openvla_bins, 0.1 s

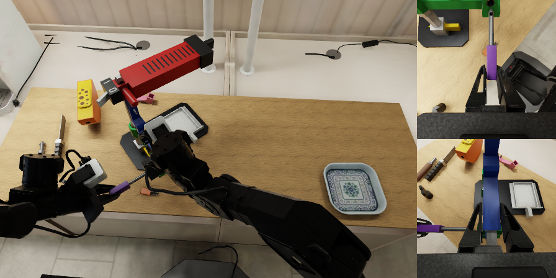R -127 17 662, -54 -35 77, 80 -50 33, 24. L -223 126 658, 55 2 84, 59 70 -40, 14. Camera 774, 0 -53 -85

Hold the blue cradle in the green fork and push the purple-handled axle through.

128 129 130 128 128 128 38 128 128 128 128 128 128 0
